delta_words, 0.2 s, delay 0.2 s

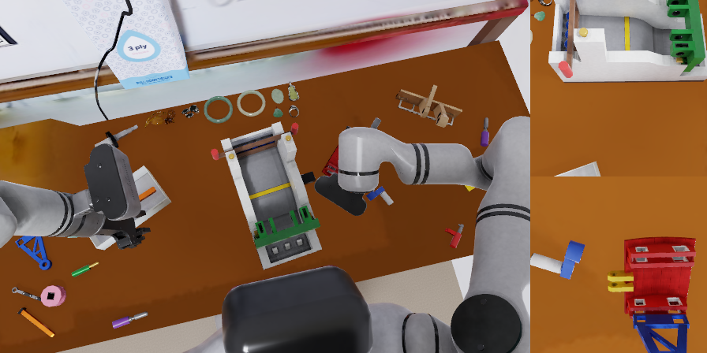R 213 844 305, 25 87 44, -85 -2 53, 24. L -217 709 103, 24 97 9, 32 0 -95, 27. Camera 975, 0 97 25, 100 0 0

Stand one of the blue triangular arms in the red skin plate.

R left 3 down 4 away 1 tipright 1 close 24 L right 0 close 1
